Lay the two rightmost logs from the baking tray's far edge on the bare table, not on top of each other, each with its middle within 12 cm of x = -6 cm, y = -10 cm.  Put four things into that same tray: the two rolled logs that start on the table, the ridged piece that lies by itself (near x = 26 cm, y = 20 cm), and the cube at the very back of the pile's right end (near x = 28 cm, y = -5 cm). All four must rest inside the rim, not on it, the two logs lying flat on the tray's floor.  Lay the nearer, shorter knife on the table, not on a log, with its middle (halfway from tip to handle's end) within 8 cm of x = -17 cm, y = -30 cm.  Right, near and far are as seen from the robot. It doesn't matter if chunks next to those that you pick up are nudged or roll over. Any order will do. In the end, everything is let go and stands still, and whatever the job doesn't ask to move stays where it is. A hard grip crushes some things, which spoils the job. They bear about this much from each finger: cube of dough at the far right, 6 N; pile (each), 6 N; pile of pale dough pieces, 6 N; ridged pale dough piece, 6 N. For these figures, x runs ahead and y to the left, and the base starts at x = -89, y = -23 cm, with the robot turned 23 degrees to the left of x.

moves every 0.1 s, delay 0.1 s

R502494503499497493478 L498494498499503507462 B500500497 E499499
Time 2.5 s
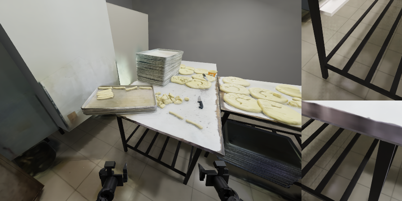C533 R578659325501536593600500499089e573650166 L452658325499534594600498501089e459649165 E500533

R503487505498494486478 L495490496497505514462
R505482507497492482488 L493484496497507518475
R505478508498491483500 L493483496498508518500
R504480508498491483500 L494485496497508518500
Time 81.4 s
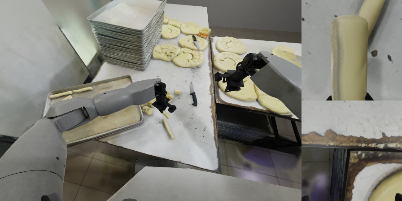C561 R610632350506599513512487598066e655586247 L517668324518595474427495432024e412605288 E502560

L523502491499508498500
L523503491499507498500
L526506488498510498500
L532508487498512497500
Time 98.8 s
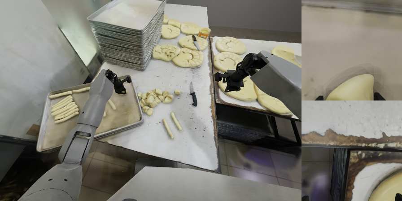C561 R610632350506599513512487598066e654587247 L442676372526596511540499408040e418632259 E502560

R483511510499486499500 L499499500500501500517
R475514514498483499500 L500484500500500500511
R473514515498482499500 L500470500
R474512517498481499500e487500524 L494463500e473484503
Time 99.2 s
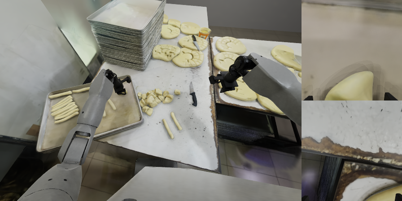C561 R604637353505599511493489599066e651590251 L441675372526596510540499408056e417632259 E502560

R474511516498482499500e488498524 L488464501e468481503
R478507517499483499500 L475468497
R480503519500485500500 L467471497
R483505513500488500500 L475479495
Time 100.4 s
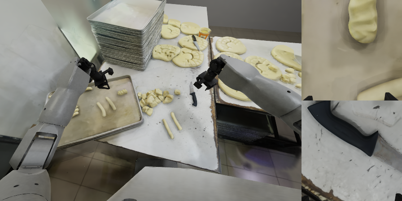C561 R585650364503600506442497582066e639592268 L417651366527596510539498408056e390616255 E502560

R487504508500492500500e494493511 L468486496
R489502511500490500500 L471485494
R487503514500489500500 L469486492
R488502508500492500500 L478491493e479478492
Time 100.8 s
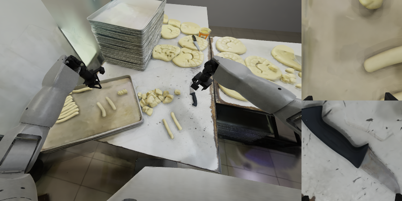C561 R580654367503600506432498573066e636592272 L405645365525596511540500408056e381608252 E502560

R487506507499492500500 L475492493e476474491
R486507509499490500500 L469488491
R485508511499488500500 L461482493
R487503508500492500500e492495511 L474488495
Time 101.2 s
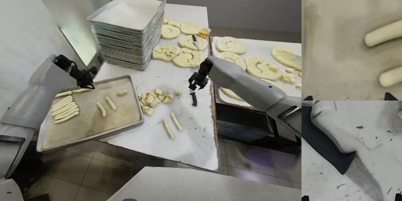C561 R575657369502600504423499564066e632593276 L395642362525596511540500408056e373601248 E502560

R487503508500492500500e492495511 L477491493e484479492
R488503511500490500500 L475492490e482475490
R485505513500488500500 L464486490
R488504508500492500500 L470486496
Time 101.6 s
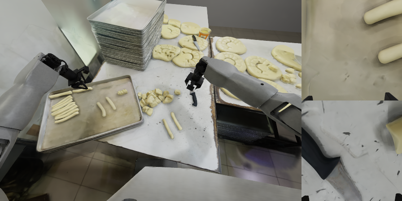C561 R570660372502600503415500553066e627593280 L386639358526596509539498408056e368594245 E502560

R485506507499492500500 L475487496
R484508510499488500500 L474488493e488478493
R485507511500488500500 L474490491e487476492
R480507511499488501500 L478491495
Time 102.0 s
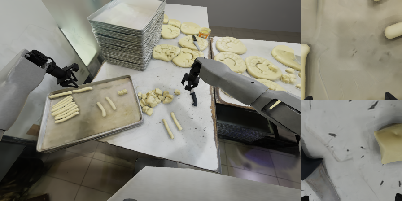C561 R565664375502600502408501540066e622594284 L375634356526596510539499408056e364588243 E502560

R482507511499487501500 L491492500
R484507511500489500500 L501497501
R489503507500494500500 L503500500
R492502505500495500500 L503500500e496491499
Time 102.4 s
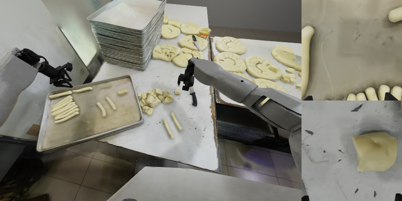C561 R559667378501600501403500525066e616594288 L370631356524596511541500409056e362584242 E502560

R493502506500494500500e494490509 L503500499e496489499
R494502506500494500500e495488510 L499496500
R494498508500495500500 L497494502
R492495508501496501500
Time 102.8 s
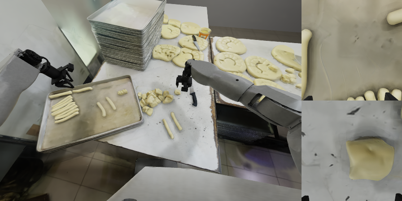C561 R557671379501600500402501517066e613593290 L371632356525596511540500408056e362583242 E502560

R493499506500495500500 L502502499
R494502504500495500500 L501502499
R496501503500497500500e497488508 Le496490499
R497498502e500488507 Le496490499
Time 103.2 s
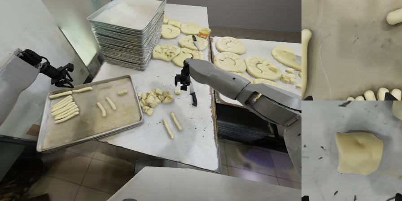C561 R554671381500600500401500511066e611592292 L371633356525596510540499408056e361582242 E502560

R500493505 L497495501
R500491507 L499496501
R501496504
R500499501 L501502498
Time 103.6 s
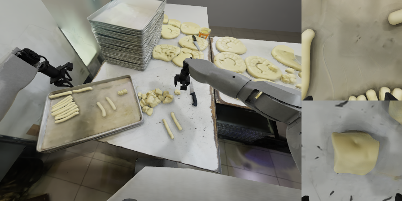C561 R553670381500600500401500510066e611590293 L370631356525596511540500408056e361580242 E502560

R500499501 L501501499
hold
hold
hold
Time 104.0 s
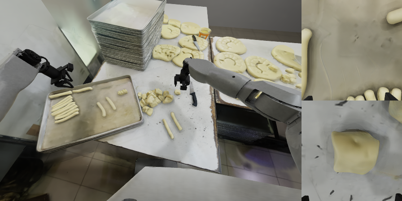C561 R553671381500600500401500510066e611590293 L371632356525596510540499408056e360580242 E502560

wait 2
R499513498500501500500
R497525497500502500500
R496531494
R495527491498501500500
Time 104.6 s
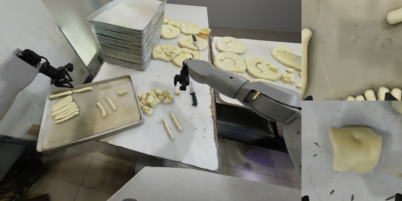C561 R554675383500600502401500512066e609591294 L371632356525596510540499408056e360580242 E502560

R497521494e495500502
R498515498e496497504
R500508503
R498504504
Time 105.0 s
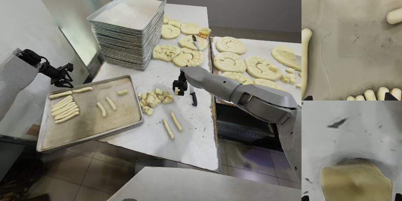C561 R553685379501600499401501513066e607593294 L371632356525596510540499408056e360580242 E502560

R499506501
R498508499
R499508499
R499510497
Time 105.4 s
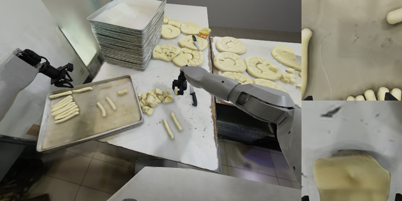C561 R553686381500600501401500513066e605594294 L371632356525596510540499408056e360580242 E502560

R498510496
R499507497
R499503497
R499501498
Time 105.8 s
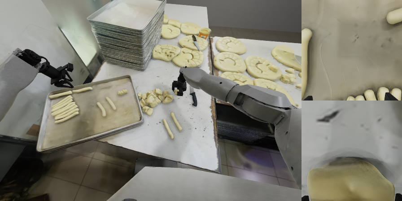C561 R553688381501600500401501513066e604595294 L371632356525596510540499408056e360580242 E502560

R499501498
R499501498
R499501498
R500501498
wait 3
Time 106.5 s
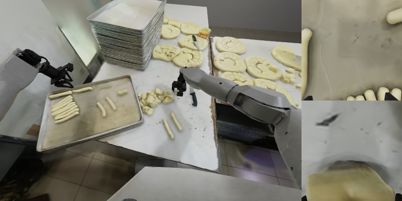C561 R552689381500600500401500513066e604595294 L371632356525596510540499408056e360580242 E502560

hold
R499499500500501500485
R500499500500501500485
R500499500500500500492
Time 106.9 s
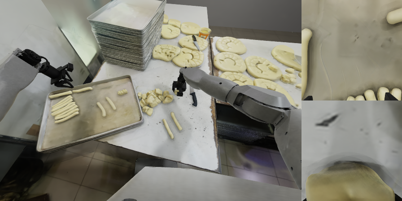C561 R552689381500600500401500513055e604595294 L371632356525596510540499408056e360580242 E502560

hold
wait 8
R500483500
R500467500
R500450502
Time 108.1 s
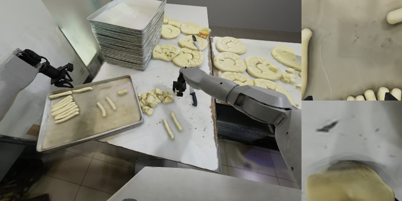C561 R552687379500600498401501513051e605594294 L371632356525596510540499408056e360580242 E502560

R503439508
R503439509
R503445507
R502468504
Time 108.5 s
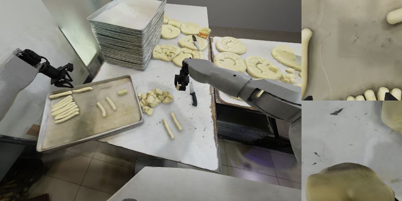C561 R552667379500600499401500513051e612587294 L371632356525596510540499408056e360580242 E502560

R501486503
R502497501
hold
hold
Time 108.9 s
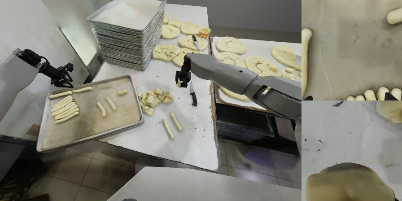C561 R552662380500600500401500513051e614584295 L371632356525596510540499408056e360580242 E502560

R500498501
R500498501
R500498501
hold
R487499494500502500500
R473499487500504500500
R472498488
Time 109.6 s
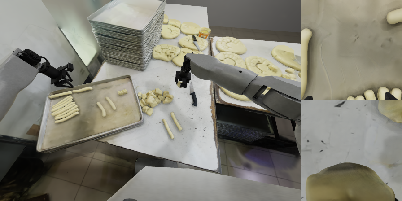C561 R551662379501600501401501517051e614584295 L371632356525596510540499408056e360580242 E502560

R468499486500502501500
R468499485500504500500
R464499483500504501500
R474499489
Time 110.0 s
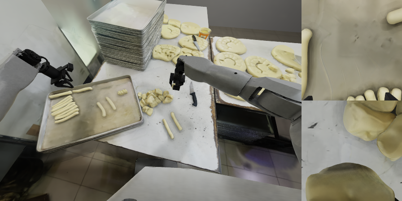C561 R540661374501600501402501522051e611586295 L371632356525596510540499408056e360580242 E502560

R473499488500502501500
R471498487500504500500
R465498484499504501500
R472499488
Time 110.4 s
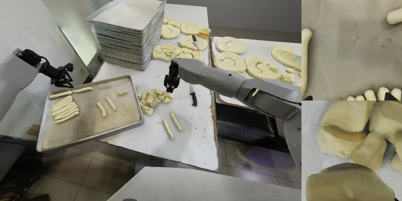C561 R530661369501600501404501527051e607587296 L371632356525596510540499408056e360580242 E502560

R472499488500502501500
R471498486500504500500
R465498483500504500500
R472498488
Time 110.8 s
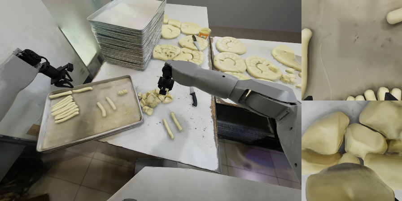C561 R520662364501600501405501532051e603589297 L371632356525596510540499408056e360580242 E502560

R472498487500502501500
R472499486500504501500
R466499484500504501500
R473499487
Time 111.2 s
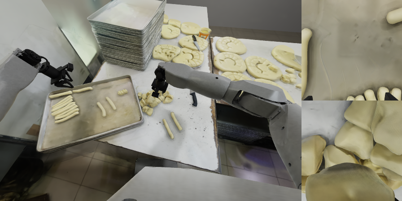C561 R509661359501600501407500537051e597591299 L371632356525596510540499408056e360580242 E502560

R472498487499502500500
R471498487500504500500
R466499485500504500500
R474499488e485496506
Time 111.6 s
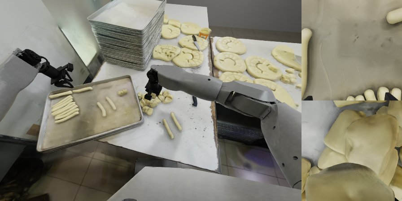C561 R499661354501600500409501542051e591593300 L371632356525596510540499408056e360580242 E502560

R473499487500502501500e485496506
R472497489500504500500
R466493489501505501500
R473495490
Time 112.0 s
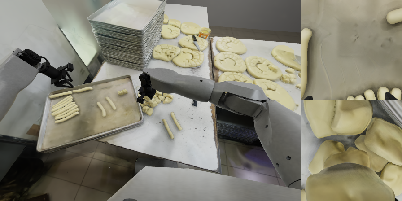C561 R489662349501600500412501547051e584594301 L371632356525596510540499408056e360580242 E502560

R473497488500502501500
R472499487500504500500
R466500484500504500500
R473498487
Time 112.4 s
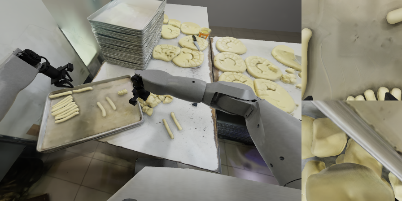C561 R478661344501600500414500551051e577595302 L371632356525596510540499408056e360580242 E502560

R474499487500502500500e481497503
R473501488500504500500e478498502
R468501486500504500500
R462501484500504501500
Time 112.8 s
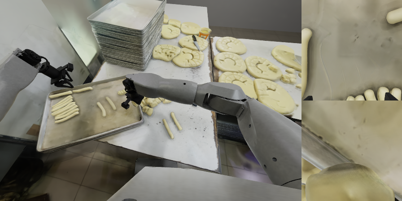C561 R469662339501600500417501555051e569596302 L371632356525596510540499408056e360580242 E502560

R463506483500503501500
R477507488
R484512492500501500500
R489516496501502500500
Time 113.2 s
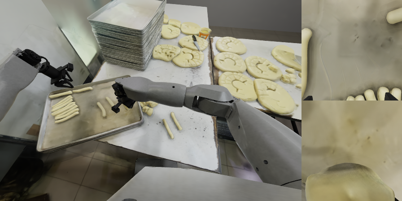C561 R457664333501600499418501558051e559598301 L371632356525596510540499408056e360580242 E502560

R490515498
R492513495
R495512497
R498510501
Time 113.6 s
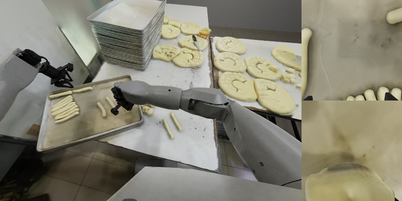C561 R454670332501600500420501559051e556600299 L371632356525596510540499408056e360580242 E502560

R499508501
R499508501
R498507500e497509493
R498507499e497509493
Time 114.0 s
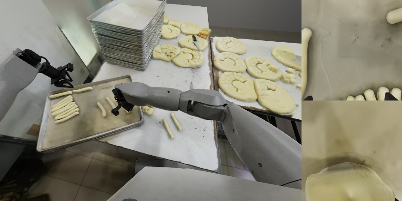C561 R454673333501600501420500560051e555602298 L371632356525596510540499408056e360580242 E502560

R498508497
R498505497
R498501499
R498499500
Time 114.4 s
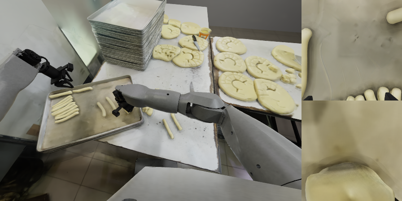C561 R454676332501600501420501560051e554604296 L371632356525596510540499408056e360580242 E502560

R498498500
R498498500
R498498500
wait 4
R500499500500501500516
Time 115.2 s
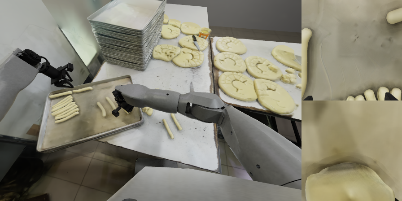C561 R454676332501600500420500560051e554604296 L371632356525596510540499408056e360580242 E502560

R500499500500501500516
R500500500500500500509
hold
hold
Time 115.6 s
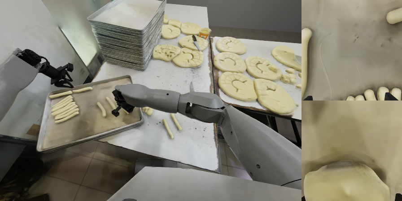C561 R454676332500600501420500560066e554604296 L371632356525596510540499408056e360580242 E502560

hold
R501486500
R501472500
R507467502
R514467509501499501500
R527478511502498500500
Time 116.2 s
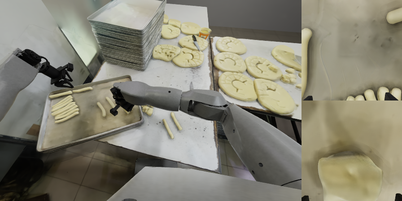C561 R454667332499600500419499559066e557602298 L371632356525596510540499408056e360580242 E502560

R535487511502497499500
R540494511502496498500
R541497511502495498500
R539498511502495499500
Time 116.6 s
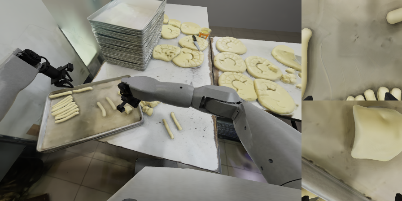C561 R466662335500600503417498555066e568598300 L371632356525596510540499408056e360580242 E502560

R539499512502496499500
R540500513503496499500
R541501512503496499500
R526500508
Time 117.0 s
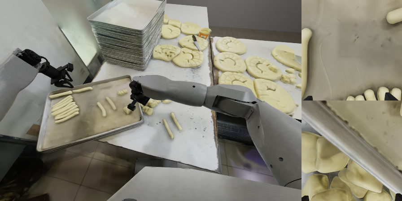C561 R480663339500600505413498549066e581597300 L371632356525596510540499408056e360580242 E502560

R526500508501497500500
R529500508502495500500
R538500510502495499500
R530500510
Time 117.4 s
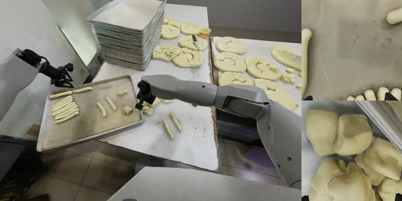C561 R490663342499600507410496544066e590595299 L371632356525596510540499408056e360580242 E502560

R528499510502498499500
R528499508503496500500
R536500509503495499500e528499488
R530500508e520502490
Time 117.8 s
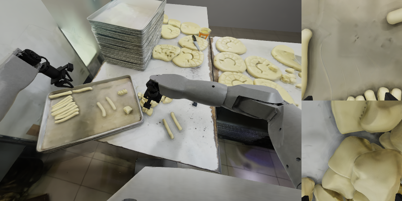C561 R501664346500599510408496540066e599593297 L371632356525596510540499408056e360580242 E502560

R528501507501498499500
R529503504500496499500
R536503507501495499500
R529502507
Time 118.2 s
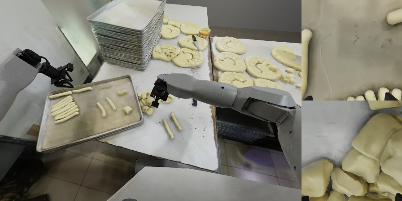C561 R512664349500599512406496535066e607593294 L371632356525596510540499408056e360580242 E502560

R529500508502498499500e518500489
R529499508502496500500e520499488
R535502508502496500500
R529505504
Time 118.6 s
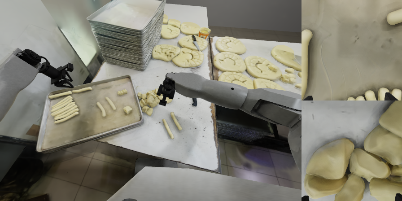C561 R523664353499599515405495530066e614592290 L371632356525596510540499408056e360580242 E502560

R528503505501498498500
R529501508502495499500
R537501509502495499500
R530500507
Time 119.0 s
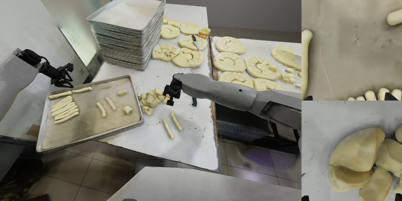C561 R533666355500599516403495525066e621590287 L371632356525596510540499408056e360580242 E502560

R529499508502498498500e514499489
R529500509502496499500e515499488
R535503508501496500500
R529505503
